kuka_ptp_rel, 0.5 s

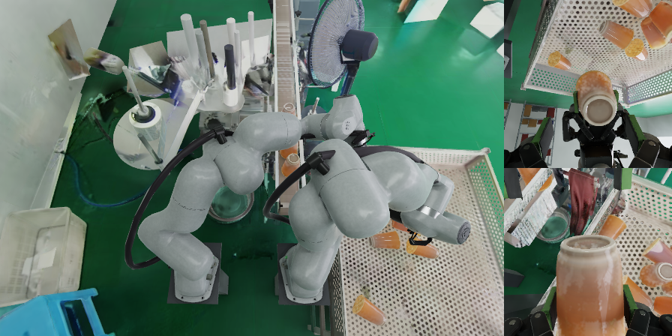R joints -117 -17 42 -156 53 114 -141, 206 -500 149, 54 33 -78, 48 -88 -4, 73. L joints -34 41 -27 -80 -29 111 -75, 274 -447 214, -60 -34 -72, 51 -86 -2, 87. Camera -162 -27 1178, 45 1 -89, 1 -100 -1

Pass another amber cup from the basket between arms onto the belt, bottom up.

R: PTP_REL {A1 0.51, A2 -0.23, A3 -0.27, A4 0.21, A5 0.32, A6 -0.66, A7 -0.61}
R: GRIP(39.5)
L: PTP_REL {A1 -0.35, A2 0.63, A3 -0.27, A4 1.10, A5 -0.38, A6 -0.32, A7 -0.25}
L: GRIP(87.6)
